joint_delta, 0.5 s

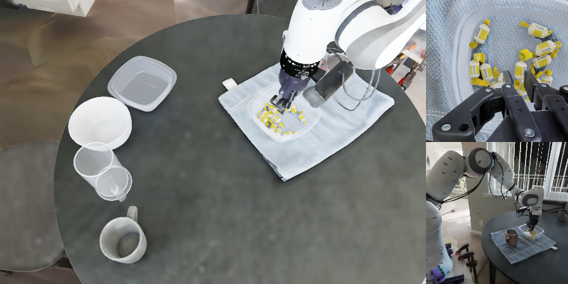R joints 10 42 -19 -95 19 134 71, 682 -66 67, 0 2 -100, 100 5 0, 21. Camera 1140 153 763, -30 -35 -89, -74 67 -1

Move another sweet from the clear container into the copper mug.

R499549502540506509522501
